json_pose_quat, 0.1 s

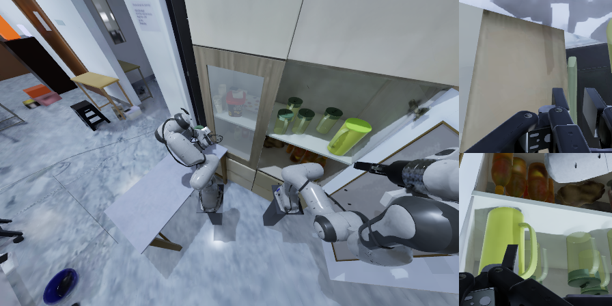R -164 -380 661, 62 -16 -76, 26 97 0, 89. L 584 397 100, 68 -12 -72, 17 99 0, 22. Camera -454 136 1104, 63 2 -78, 2 -100 -1
{"right": {"position": [-0.164, -0.380, 0.661], "rotation": [0.341, 0.121, 0.931, -0.044], "gripper": 0.089}, "left": {"position": [0.584, 0.397, 0.100], "rotation": [0.372, 0.079, 0.925, -0.031], "gripper": 0.022}}

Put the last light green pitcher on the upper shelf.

{"left": {"position": [0.584, 0.397, 0.102], "rotation": [0.373, 0.080, 0.924, -0.031]}}
